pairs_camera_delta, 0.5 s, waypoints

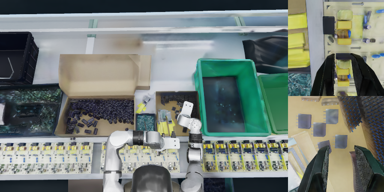R 215 116 998, 16 0 99, 94 30 -15, 32. L 104 255 901, 29 35 89, 1 93 -37, 21. Camera 1006, -1 -39 -92

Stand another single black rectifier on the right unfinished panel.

R: position x=+0 y=+0 z=+0 grip=-1 | L: position x=+5 y=+0 z=+0 rotation rx=-0.3 ry=+0.1 rz=-0.2 grip=-11
